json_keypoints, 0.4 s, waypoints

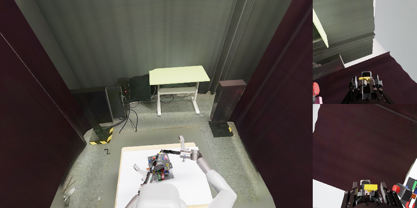R 464 -53 326, 16 98 9, 37 2 -93, 48. L 439 -14 319, 84 -43 33, -38 -2 93, 14. Camera -55 -9 1386, 71 -2 -71, -6 -100 -3
{"right": {"points": [444.4, -171.2, 316.1, 451.4, -53.9, 358.0, 476.4, -52.5, 294.9]}, "left": {"points": [338.0, 37.2, 279.3, 432.3, -14.8, 335.0, 445.2, -14.1, 303.2]}}

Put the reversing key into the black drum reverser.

{"right": {"points": [444.6, -169.6, 317.4, 460.4, -51.9, 337.6, 467.9, -51.4, 319.0]}, "left": {"points": [338.1, 37.4, 279.3, 435.1, -14.4, 328.3, 442.6, -14.0, 309.8]}}
